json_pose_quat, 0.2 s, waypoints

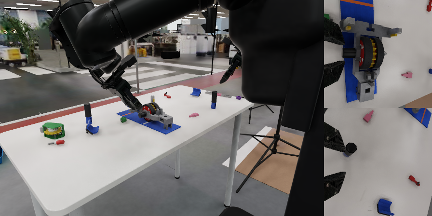R 337 -408 139, 43 27 -86, 44 -90 -6, 42. L 461 81 76, -6 -58 -82, -100 6 4, 33. Camera -232 644 403, 65 -68 -34, -72 -70 0
{"right": {"position": [0.337, -0.408, 0.139], "rotation": [0.089, -0.941, -0.210, -0.248], "gripper": 0.042}, "left": {"position": [0.461, 0.081, 0.076], "rotation": [0.234, 0.659, -0.688, 0.195], "gripper": 0.033}}

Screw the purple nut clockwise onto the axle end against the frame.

{"right": {"position": [0.336, -0.462, 0.139], "rotation": [0.079, -0.946, -0.213, -0.231], "gripper": 0.041}, "left": {"position": [0.462, 0.081, 0.076], "rotation": [0.230, 0.659, -0.689, 0.194], "gripper": 0.034}}
